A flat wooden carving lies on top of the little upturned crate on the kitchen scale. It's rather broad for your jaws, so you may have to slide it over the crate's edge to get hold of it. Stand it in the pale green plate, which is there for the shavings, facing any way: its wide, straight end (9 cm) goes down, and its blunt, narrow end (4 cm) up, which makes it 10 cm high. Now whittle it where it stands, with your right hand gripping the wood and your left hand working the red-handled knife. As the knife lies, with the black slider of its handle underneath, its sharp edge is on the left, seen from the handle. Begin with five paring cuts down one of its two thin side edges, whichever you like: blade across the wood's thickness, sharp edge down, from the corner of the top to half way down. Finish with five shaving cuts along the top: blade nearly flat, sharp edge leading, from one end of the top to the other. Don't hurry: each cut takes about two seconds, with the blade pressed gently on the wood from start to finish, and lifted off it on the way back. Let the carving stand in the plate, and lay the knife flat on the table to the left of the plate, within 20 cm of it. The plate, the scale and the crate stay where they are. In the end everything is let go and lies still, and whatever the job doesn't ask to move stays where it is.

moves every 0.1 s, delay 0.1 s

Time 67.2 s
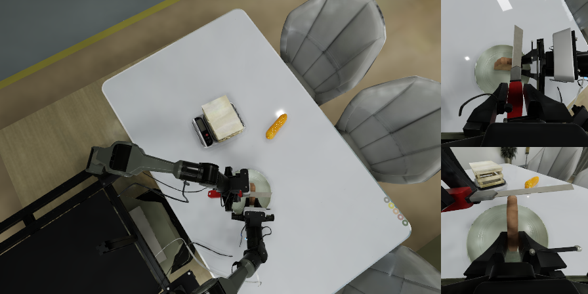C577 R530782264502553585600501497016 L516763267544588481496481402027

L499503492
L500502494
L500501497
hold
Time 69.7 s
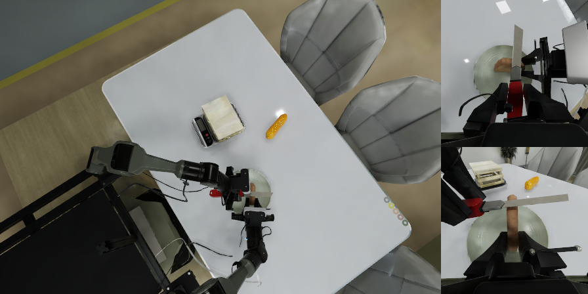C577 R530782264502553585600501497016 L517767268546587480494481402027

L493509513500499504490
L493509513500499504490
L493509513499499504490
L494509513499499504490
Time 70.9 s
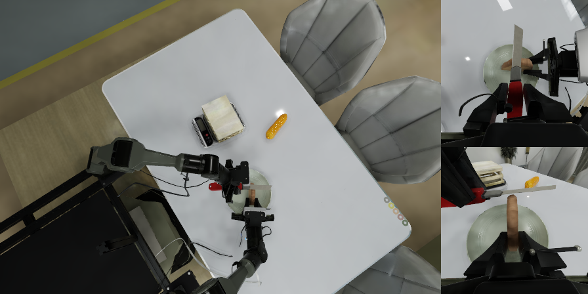C577 R530782264502553585600501497016 L517765274544588481496481402027

L495496475
L495505477
L497509486
L498510494
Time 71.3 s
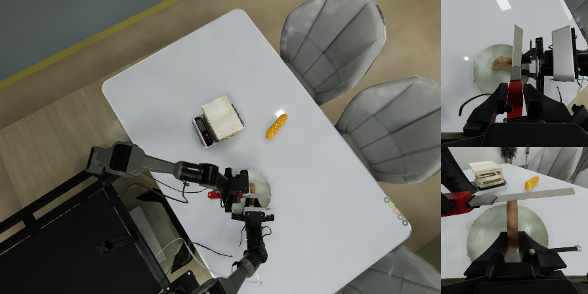C577 R530782264502553585600501497016 L516764265544588480495481402027

L500511501
L499512503
L499514504
L499515504
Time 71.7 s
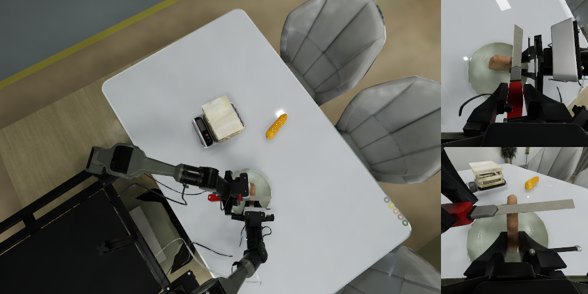C577 R530782264502553585600501497016 L516766264544588480495481402027

L499512505
L498510506
L497510508
L496510510500499503490
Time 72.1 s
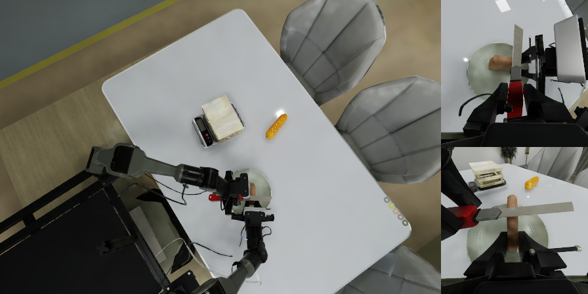C577 R530782264502553585600501497016 L516767264545587480494481402027

L496509512500499503490
L496509513500499503490
L495509515500499503490
L495509515500498504490
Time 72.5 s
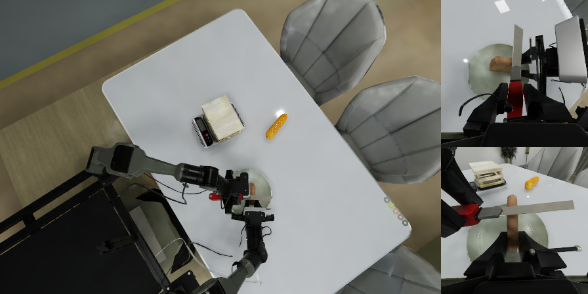C577 R530782264502553585600501497016 L517767265546587480493481402027

L495508514500498504490
L495508514500499504490
L494509513500499504490
L494509512500499504490
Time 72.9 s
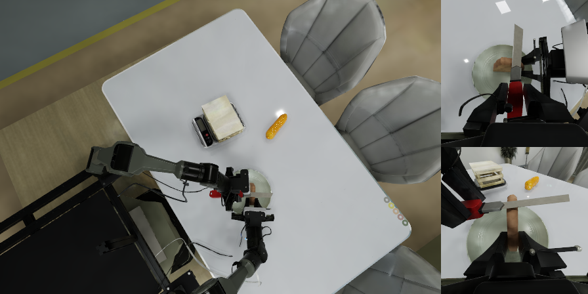C577 R530782264502553585600501497016 L517767268546586480494481402027

L494509512500499504490
L494509513500499504490
L494509514500499504490
L493510514500499504490
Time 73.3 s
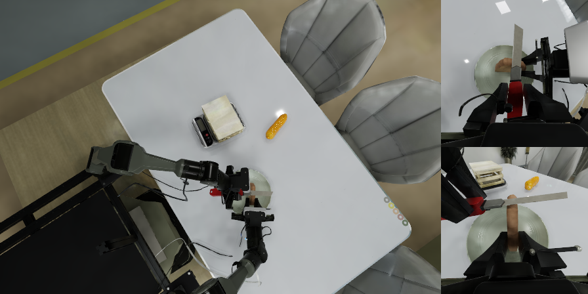C577 R530782264502553585600501497016 L517767269546586480493481402027

L493510514500499504490
L494510514499499504490
L494510514499499504490
L494510514499498504490
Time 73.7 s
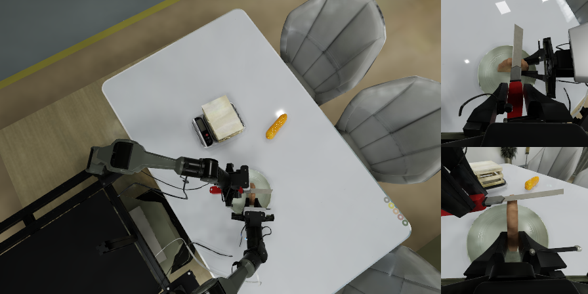C577 R530782264502553585600501497016 L517767271546586480493481402027

L493500513500498504490
L493489513500499504490
L493485512500499505490
L494482510500499503490
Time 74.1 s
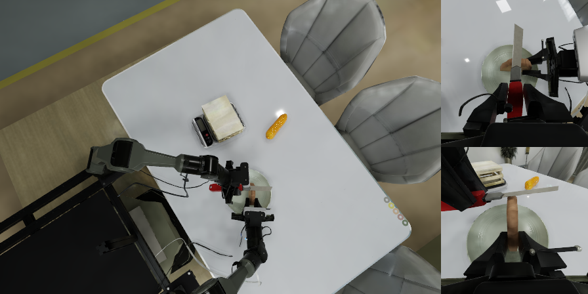C577 R530782264502553585600501497016 L517766274545587480494481402027

L496486507
L497491505
L497495504
L497496504
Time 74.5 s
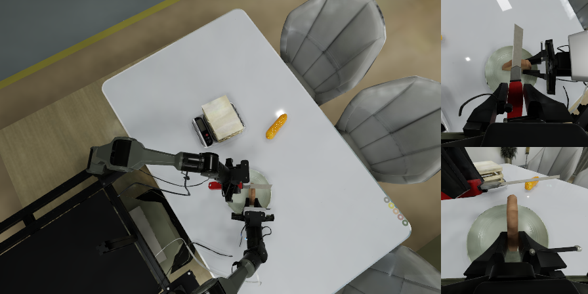C577 R530782264502553585600501497016 L516763275544588481494481402027

L497496504
L497496504
L498496504
L498497502
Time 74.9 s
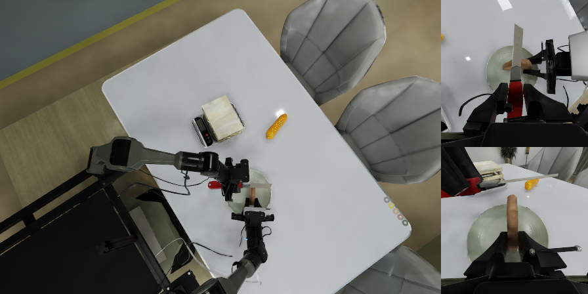C577 R530782264502553585600501497016 L516763276543588481495481402027

hold
hold
hold
hold
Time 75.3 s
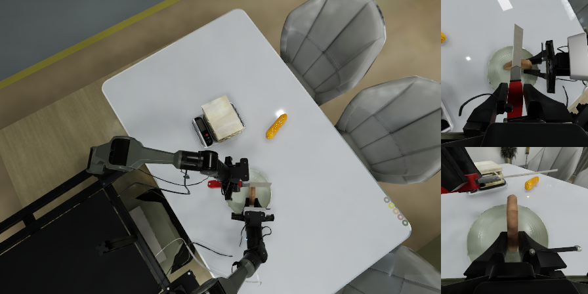C577 R530782264502553585600501497016 L516762276543588481495481402027

hold
L494500508500496501490
L487498516501493502490
L476501532503486504490
L468506544505480505490
L466520548507477506490
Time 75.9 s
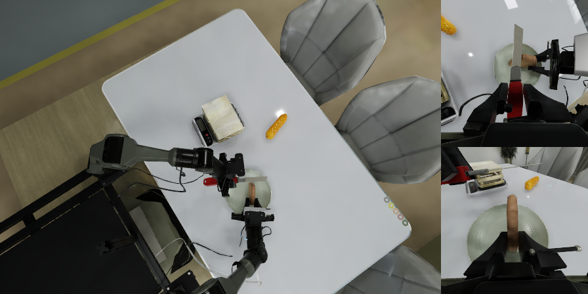C577 R530782264502553585600501497016 L510760282542590486505482402027

L469532546508477507490
L477548536508480509490
L483558528508483510490
L490560518508488509490
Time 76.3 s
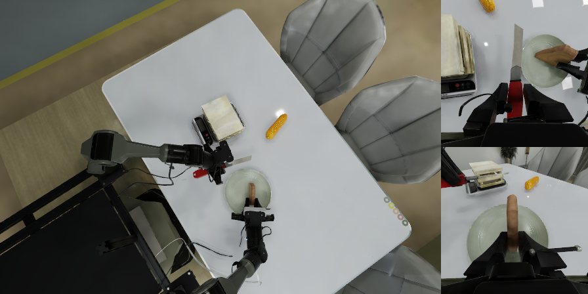C577 R530782264502553585600501497016 L500768295537593502531490405027

L493561512507492509490
L495550507506497507490
L496538502504500505490
L496530500504502503490
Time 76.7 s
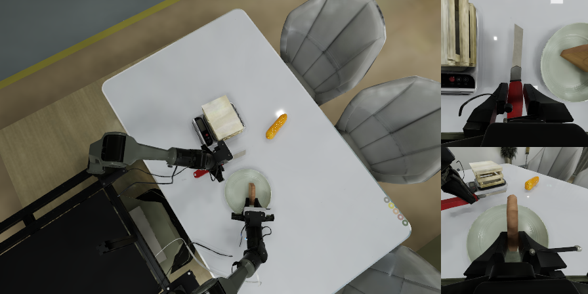C577 R530782264502553585600501497016 L498783299530595510542496409027

L496527500503502503490
L495523501503502504490
L495519501503503504490
L494515501503503504490
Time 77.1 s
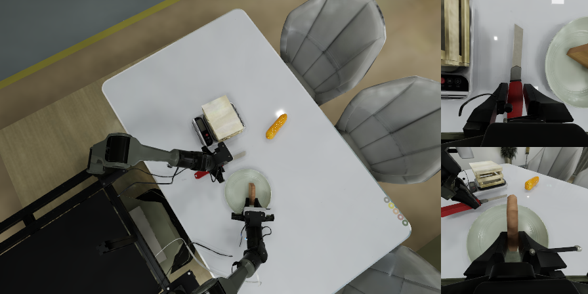C577 R530782264502553585600501497016 L499787299530595511543497410027

L495513501503503503490
L494513501503503504490
L494513501503503504490
L495511501503502503490
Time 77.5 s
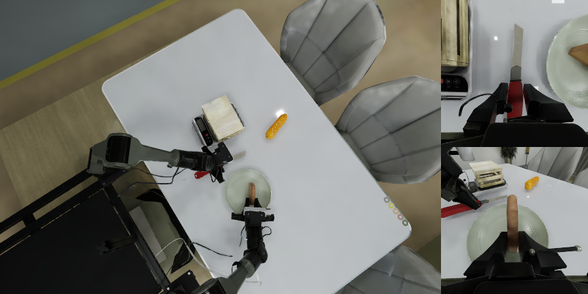C577 R530782264502553585600501497016 L498788299530595511542497409027

L496508500502502502490
L498504500
hold
hold
